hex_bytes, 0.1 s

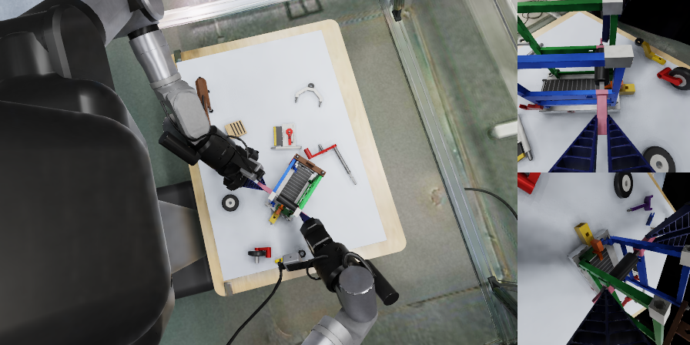R 116 896 32, -36 74 56, -39 -67 63, 0. L 9 906 115, 65 62 -43, -55 0 -84, 13. Camera 995, 0 99 17, 100 0 0

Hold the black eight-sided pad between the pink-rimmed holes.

7E77FA7F9800800800FFF800800800800800800FFF
